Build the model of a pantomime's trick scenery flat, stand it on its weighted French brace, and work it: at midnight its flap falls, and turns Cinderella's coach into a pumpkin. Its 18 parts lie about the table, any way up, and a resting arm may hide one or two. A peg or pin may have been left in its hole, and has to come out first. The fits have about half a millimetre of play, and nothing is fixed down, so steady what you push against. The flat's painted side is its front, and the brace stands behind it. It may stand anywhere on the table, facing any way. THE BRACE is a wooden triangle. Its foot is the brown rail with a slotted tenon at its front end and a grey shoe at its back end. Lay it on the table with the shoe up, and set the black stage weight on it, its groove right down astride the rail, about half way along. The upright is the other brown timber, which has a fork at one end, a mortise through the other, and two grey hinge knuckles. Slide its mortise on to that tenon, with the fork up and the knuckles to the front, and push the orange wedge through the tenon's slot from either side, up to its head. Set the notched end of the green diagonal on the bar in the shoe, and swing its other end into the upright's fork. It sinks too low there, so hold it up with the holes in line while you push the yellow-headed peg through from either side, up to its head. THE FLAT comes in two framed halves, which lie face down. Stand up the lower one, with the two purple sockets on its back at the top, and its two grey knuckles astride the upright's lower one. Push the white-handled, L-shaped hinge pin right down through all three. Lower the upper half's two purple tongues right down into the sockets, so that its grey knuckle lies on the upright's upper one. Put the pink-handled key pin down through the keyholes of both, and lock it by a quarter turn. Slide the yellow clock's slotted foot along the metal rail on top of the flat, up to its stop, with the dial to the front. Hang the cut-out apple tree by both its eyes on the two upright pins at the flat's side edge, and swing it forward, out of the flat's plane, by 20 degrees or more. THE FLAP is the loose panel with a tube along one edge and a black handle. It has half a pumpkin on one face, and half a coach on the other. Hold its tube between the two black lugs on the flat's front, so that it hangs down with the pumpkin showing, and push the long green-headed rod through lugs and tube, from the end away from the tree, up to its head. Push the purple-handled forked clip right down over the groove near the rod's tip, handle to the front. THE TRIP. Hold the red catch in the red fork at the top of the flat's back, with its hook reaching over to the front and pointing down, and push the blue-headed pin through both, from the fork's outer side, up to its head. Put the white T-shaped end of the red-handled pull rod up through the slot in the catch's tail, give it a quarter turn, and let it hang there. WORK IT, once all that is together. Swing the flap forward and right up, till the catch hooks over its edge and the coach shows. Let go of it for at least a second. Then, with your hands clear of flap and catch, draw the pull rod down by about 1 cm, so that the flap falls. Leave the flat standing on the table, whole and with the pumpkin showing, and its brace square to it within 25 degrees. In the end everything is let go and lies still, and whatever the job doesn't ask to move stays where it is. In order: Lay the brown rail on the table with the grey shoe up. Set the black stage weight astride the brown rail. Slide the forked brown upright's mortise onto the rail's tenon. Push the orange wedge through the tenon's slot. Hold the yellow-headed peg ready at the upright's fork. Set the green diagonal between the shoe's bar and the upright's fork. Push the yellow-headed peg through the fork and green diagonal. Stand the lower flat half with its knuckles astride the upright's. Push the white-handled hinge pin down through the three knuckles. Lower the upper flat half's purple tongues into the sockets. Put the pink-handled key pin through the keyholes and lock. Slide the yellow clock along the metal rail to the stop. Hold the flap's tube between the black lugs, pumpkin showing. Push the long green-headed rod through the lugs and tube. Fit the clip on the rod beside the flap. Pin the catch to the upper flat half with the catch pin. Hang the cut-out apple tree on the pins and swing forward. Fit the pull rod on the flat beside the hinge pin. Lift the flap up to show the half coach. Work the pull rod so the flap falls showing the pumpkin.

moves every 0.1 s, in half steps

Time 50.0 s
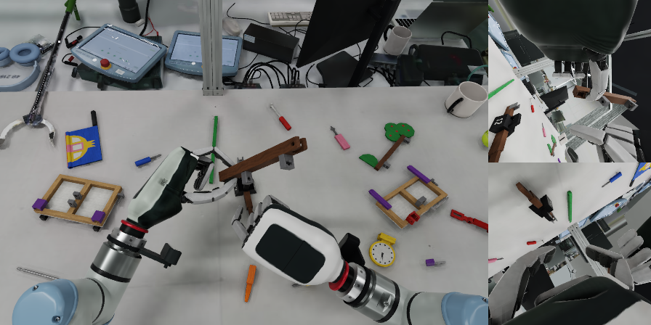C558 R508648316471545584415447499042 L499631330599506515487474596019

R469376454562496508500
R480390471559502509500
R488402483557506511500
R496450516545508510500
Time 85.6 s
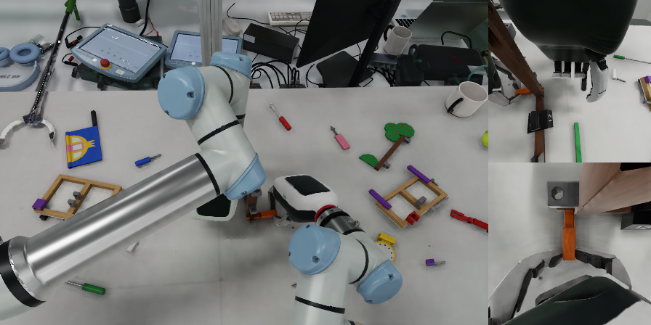C558 R526694335478597496481500598015 L477681342477587544511547413031

R477500495
R479500495500502502490
R482500496
R490500498
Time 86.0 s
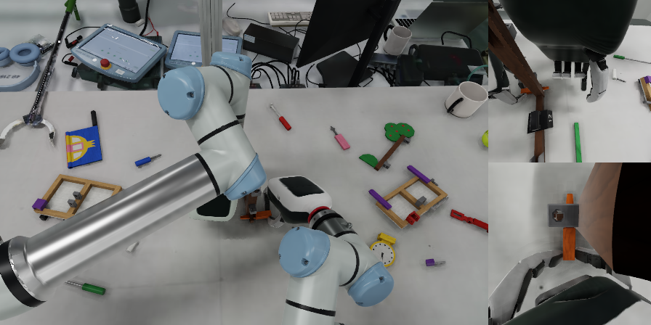C558 R523694334477597496481500598015 L477681342477587544511547413031

R496500499
hold
hold
R498500500502500500514
R500500500502500500507
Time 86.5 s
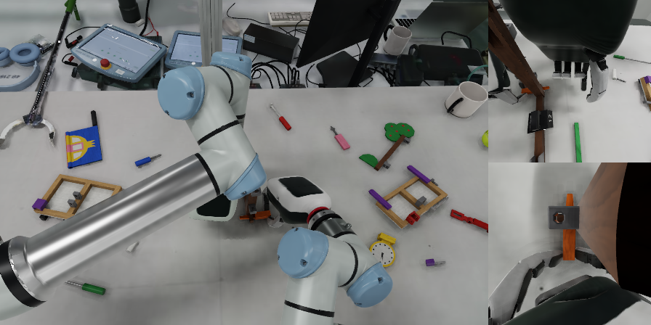C558 R522694334477597496482499598016 L477681342477587544511547413031

hold
hold
hold
hold
R502496498500500500515
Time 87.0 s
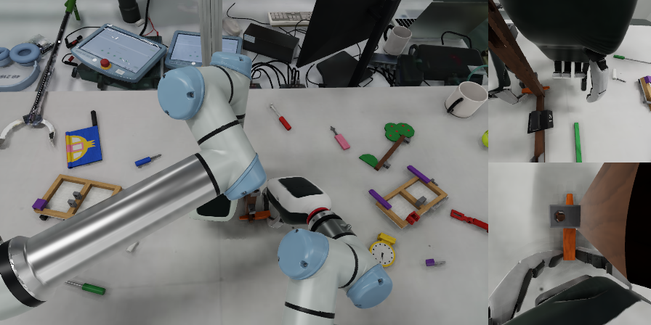C558 R522694334477597497481499598018 L477681342477587544511547413031

R502492498500500500515
R502492498500500500509
R500496500500500500505
hold
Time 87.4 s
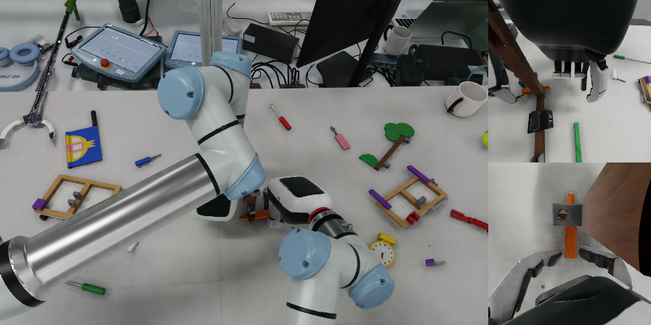C558 R523693334477597496481499598025 L477681342477587544511547413031

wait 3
R502486500 L499486512504500499500
R506474501 L500472527506500499500
R510454500 L499444551515502499500
R516446502 L497424565521502499500
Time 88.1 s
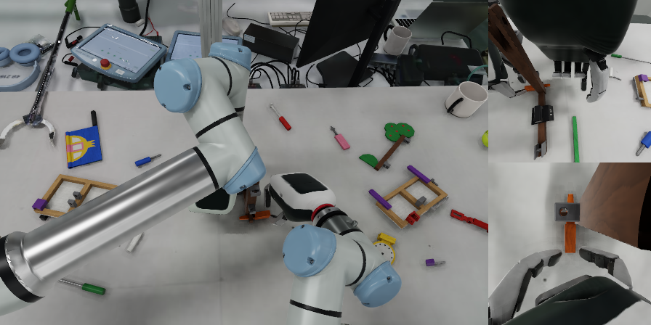C558 R524687334477597496481499598026 L476675347478584549511552415031

R535448473494492501500 L499400578528502496500
R551456448489484502500 L496394581528500496500
R542472413479464503500 L490392580527500498500
R521480400474452504500 L491390574527500498500
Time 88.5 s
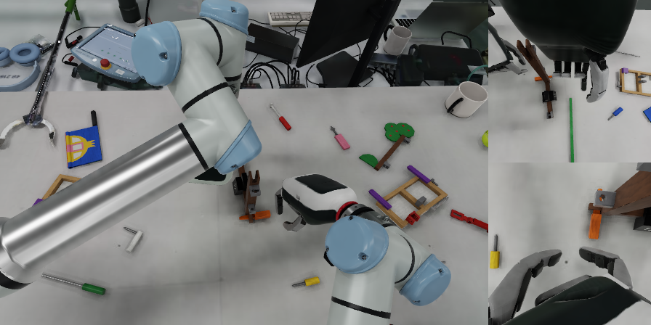C558 R530680323477596485467507594026 L475657361479575562511565425031

R492486402476440505500 L496400561525500498500
R476486415480440506500 L497416551521500497500
R473484430487436505500 L498442534515500497500
R478480435488436506500 L498456526511500498500
